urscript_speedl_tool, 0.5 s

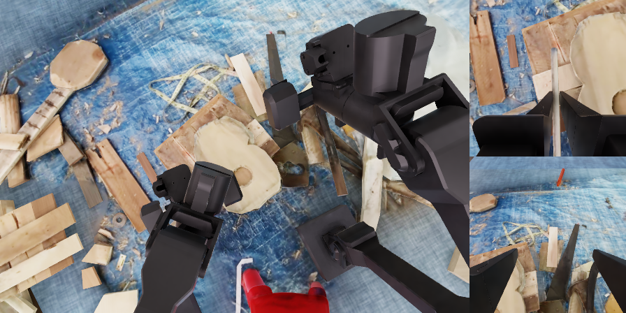R 109 393 218, -35 66 67, 89 2 45, 86. L -90 551 30, -18 90 40, 92 1 39, 6. Camera 719, 0 98 19, 100 0 0

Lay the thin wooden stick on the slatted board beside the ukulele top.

speedl(in_tool([0.000, 0.000, 0.000, 0.00, 0.00, 0.00]), a=5) # right
rq_move(0) # right
speedl(in_tool([-0.038, 0.009, 0.049, -0.02, 0.00, 0.02]), a=5) # left
rq_move(255) # left
